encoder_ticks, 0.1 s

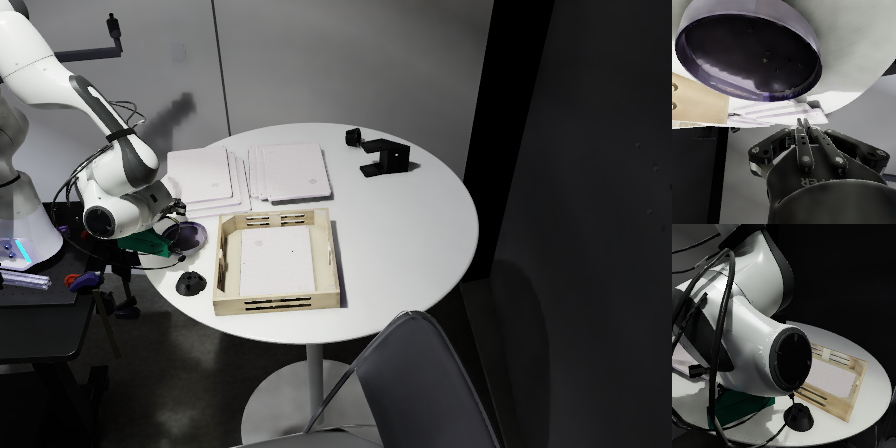R joints -1 5 -27 -146 63 107 -147, 411 3 57, 19 83 -52, -97 25 4, 7. Camera 828 -1202 1006, 0 76 -65, 100 0 0
2034,2103,1741,388,2768,3268,373,7

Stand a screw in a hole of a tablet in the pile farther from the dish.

2032,2083,1738,385,2751,3249,406,7
